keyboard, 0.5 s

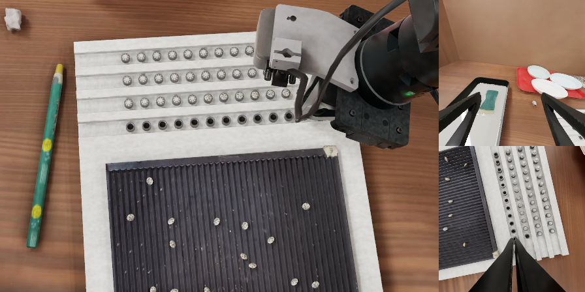R 132 686 274, -42 91 3, 13 3 99, 5. L -254 552 242, -3 9 100, 99 -11 4, 95. Camera 730, 7 94 33, 100 -7 0

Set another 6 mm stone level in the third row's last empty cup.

R> d3 f10 w9 e2 j4 x4
